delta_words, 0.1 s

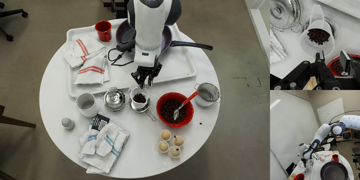R 52 633 352, 0 97 -25, 85 13 51, 32. Camera 769, 1 89 46, 100 -1 0

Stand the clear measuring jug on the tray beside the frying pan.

R right 7 up 2 near 1 tipaway 1 tipright 2 open 1
